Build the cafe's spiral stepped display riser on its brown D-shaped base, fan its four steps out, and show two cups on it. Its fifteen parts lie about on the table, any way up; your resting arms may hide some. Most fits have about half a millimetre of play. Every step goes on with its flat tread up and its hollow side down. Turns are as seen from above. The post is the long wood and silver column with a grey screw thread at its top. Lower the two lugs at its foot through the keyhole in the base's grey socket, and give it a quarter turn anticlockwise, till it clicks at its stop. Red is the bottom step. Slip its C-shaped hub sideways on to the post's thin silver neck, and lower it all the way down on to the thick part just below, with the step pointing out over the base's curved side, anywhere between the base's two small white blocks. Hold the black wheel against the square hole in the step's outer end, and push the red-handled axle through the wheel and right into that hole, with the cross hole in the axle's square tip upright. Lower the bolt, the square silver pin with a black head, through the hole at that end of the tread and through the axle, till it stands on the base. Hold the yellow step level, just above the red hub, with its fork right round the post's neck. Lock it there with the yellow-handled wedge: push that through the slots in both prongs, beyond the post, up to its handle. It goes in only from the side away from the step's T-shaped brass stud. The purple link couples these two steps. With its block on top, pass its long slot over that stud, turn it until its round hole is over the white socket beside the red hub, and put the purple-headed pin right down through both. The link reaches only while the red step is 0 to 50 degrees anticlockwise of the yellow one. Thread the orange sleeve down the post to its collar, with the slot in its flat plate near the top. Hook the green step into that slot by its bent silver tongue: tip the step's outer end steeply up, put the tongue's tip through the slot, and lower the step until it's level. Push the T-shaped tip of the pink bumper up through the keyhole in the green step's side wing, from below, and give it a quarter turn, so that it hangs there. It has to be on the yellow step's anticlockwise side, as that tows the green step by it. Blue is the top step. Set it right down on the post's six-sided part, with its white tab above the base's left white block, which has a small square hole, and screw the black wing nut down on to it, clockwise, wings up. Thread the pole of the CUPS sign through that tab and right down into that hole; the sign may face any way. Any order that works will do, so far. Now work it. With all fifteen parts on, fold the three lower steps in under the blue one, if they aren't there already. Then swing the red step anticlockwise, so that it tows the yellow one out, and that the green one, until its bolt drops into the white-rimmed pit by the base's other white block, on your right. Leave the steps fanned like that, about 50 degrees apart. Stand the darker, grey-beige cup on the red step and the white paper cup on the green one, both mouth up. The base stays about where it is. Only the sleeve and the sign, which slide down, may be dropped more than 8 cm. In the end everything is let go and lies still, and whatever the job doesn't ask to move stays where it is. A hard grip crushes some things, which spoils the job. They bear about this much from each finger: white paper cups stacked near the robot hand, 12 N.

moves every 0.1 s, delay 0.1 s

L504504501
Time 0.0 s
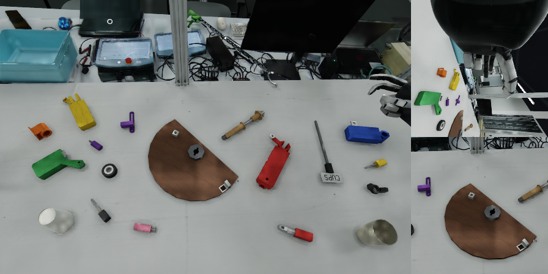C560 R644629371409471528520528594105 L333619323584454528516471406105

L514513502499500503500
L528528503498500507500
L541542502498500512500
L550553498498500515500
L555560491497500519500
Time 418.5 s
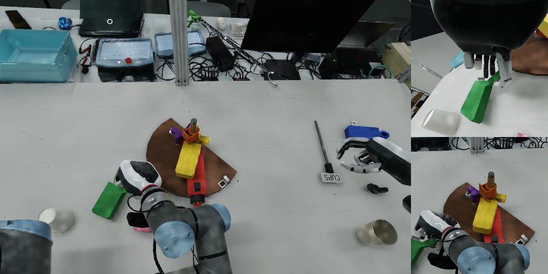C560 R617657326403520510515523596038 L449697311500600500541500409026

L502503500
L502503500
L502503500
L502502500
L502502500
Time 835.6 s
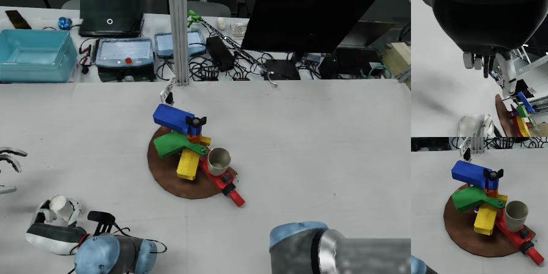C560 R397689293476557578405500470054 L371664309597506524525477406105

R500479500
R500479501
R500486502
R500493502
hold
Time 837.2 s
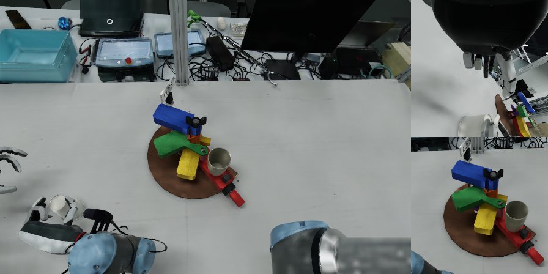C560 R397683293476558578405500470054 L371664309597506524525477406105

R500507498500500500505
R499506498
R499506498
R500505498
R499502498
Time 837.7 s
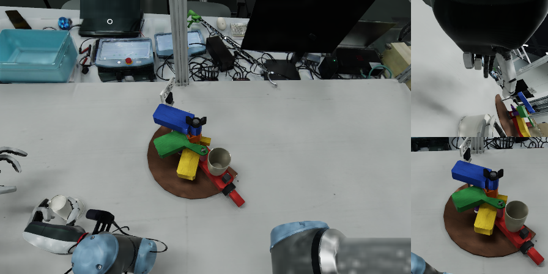C560 R398686293476558578405500470055 L371664309597506524525477406105

R499502498
R499503498
R499503498
R499503498
R499503498
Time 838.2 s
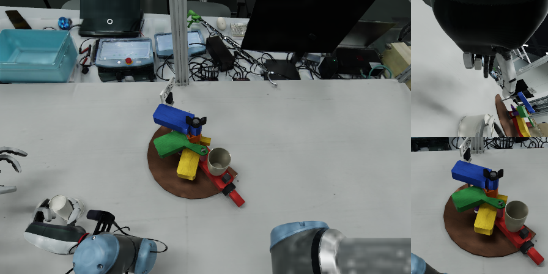C560 R398687293476558578405500470055 L371664309597506524525477406105

R499503498
R499502498
R499502498
R498502498
R498503498
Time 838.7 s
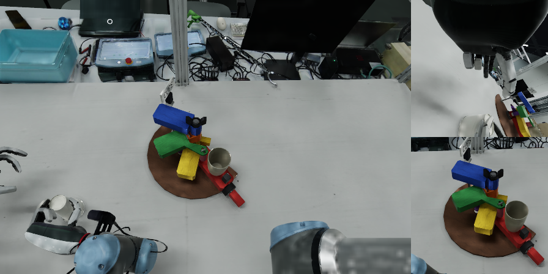C560 R398688293476558578405500470055 L371664309597506524525477406105

R498503498
R498500498
R498499498500500501496
R498498497
R498498497
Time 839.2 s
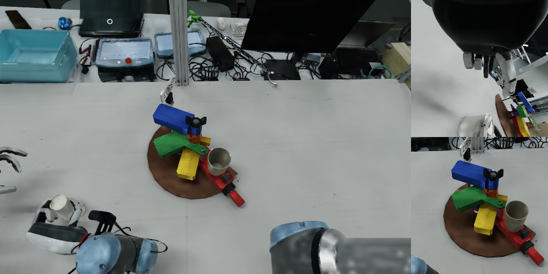C560 R398689293476557578405500470055 L371664309597506524525477406105

R499500498
hold
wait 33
R500500500500500500506
R500500500500500500506
hold
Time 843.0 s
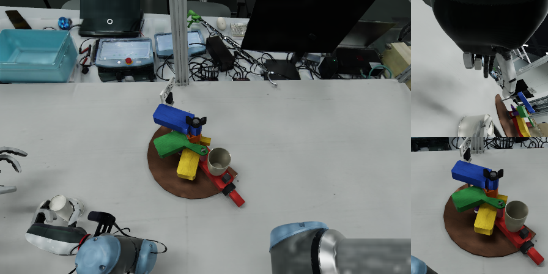C560 R397689293475557578405500470055 L371664309597506524525477406105

hold
hold
R500500500500500500492
R500500500500500500492
hold
hold
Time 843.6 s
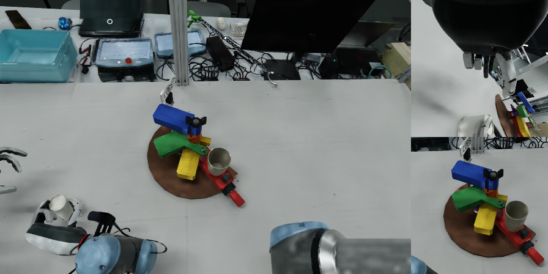C560 R397689293475557578405500470053 L371664309597506524525477406105

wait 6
R500494500
R500489499
R500484500
R501485500
R502491501
R502497501
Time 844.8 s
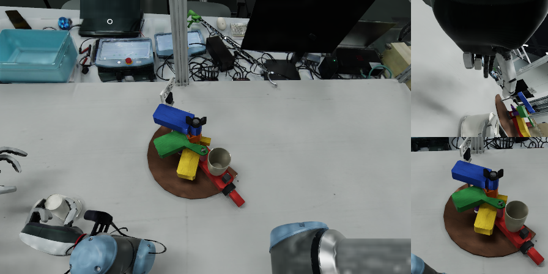C560 R397683292475557578405499470053 L371664309597506524525477406105

R503503502
R503503502
R502503502
R502502502
R502502501
R501501501
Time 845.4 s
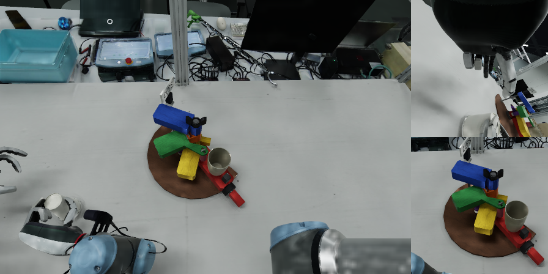C560 R397683292475557578405500470053 L371664309597506524525477406105

hold
hold
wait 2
R503492500 L503494499500501501492
R505485501499501501500 L506489499500503503492
R508481502497501501500 L507487499501504503500
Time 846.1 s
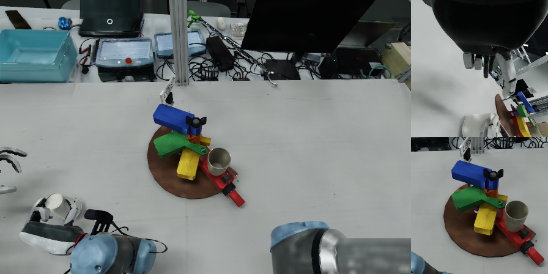C560 R398682292475557578405500470053 L372663309597507523524477406103

R509485503496502501500 L507490500501504503500
R509486503496502501500 L507492499501504503500
R508486502496503502500 L507491499501504503500
R508487502496503502500 L507492499501504503500
R513485504492505504500 L511488499502507505500
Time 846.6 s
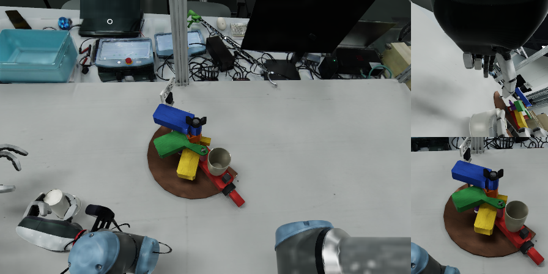C560 R401674293476561575404496473053 L374659309598512517520479404101

R517484506488507506500 L517483499503510508500
R516488507486508508500 L518482498504511509500
R512495506487507507500 L516486498503510508500
R509500504489506506500 L512489498503509507500
R508501504489506506500 L512488499503509507500
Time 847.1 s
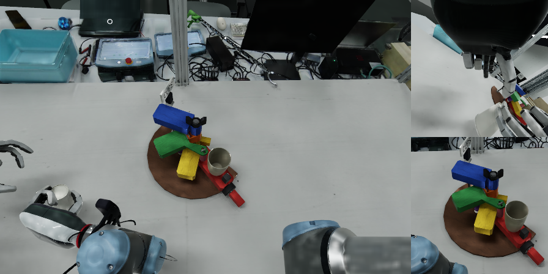C560 R406669295477572566403483485053 L381653308597522504508485401100

R508502504489506507500 L512488498504509507500
R507503503489506507500 L512489499504508506500
R507503502488506507500 L512489498504509507500
R506504502488506507500 L512489499505509507500
R505504501489505507500 L510490499504508506500
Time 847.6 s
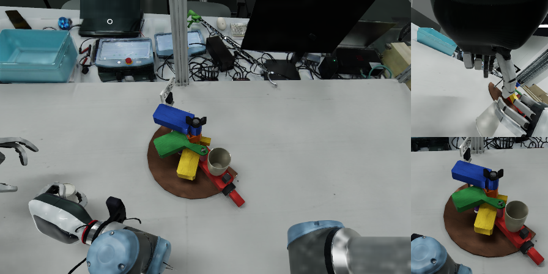C560 R409670297475580555404471498053 L386648307594533493496491401100

R505505502489505507500 L510490499505508506500
R505505501488505508500 L511489498505510507500
R504504501490504507500 L509490498505509506500
R504503501490505507500 L509490499505509506500
R504503501488505508500 L509489499505509506500
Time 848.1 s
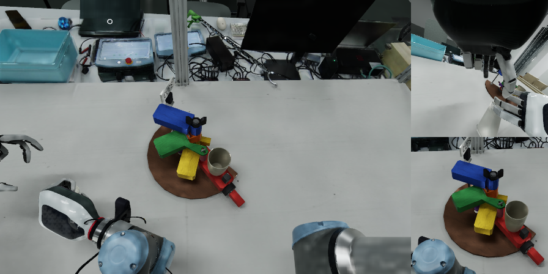C560 R411672298469585543408461511053 L390644306589543483482497402100

R504503501489505507500 L509490500505508506500
R503503499489504508500 L508491499505508506500
R504502501489505509500 L510490499506509507500
R503502499490504508500 L508491499505508506500
R503502499490504508500 L508491499506508505500
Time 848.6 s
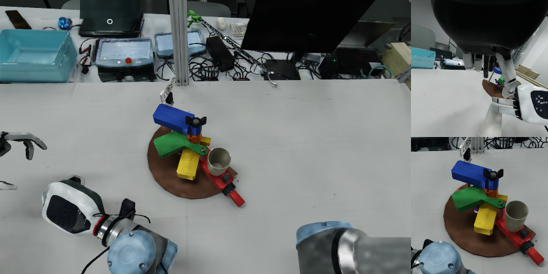C560 R413673298461587530415453525053 L394640306581553475469503405100

R502502498488503509500 L508490499507509506500
R502502498489503508500 L508490500506508505500
R502501499489503508500 L508490500506508505500
R503499501489504509500 L508490500506508506500
R502499500490503508500 L507491500506507505500
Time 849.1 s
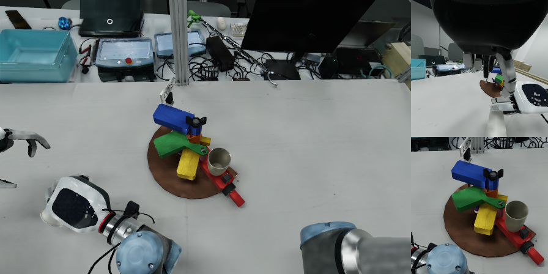C560 R413674298451585518423448537053 L398636306573562471458508410100

R503499500490503508500 L507490500506507505500
R503498500489504510500 L507490500507509505500
R503498501491503509500 L508490501507508505500
R502497500491503509500 L507491501507508505500
R502497498489503509500 L508490500507508506500
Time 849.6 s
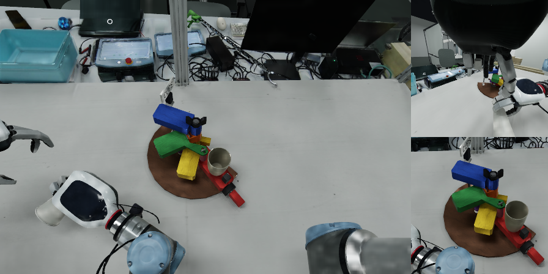C560 R414673298440580508433445549053 L401632306564570469446513417100

R502497500490503509500 L507491500506508505500
R503497499490502509500 L507490500507507505500
R502496499490502510500 L507489501508508505500
R503496500490502509500 L507490501507507504500
R503495501491503509500 L507490501506507504500
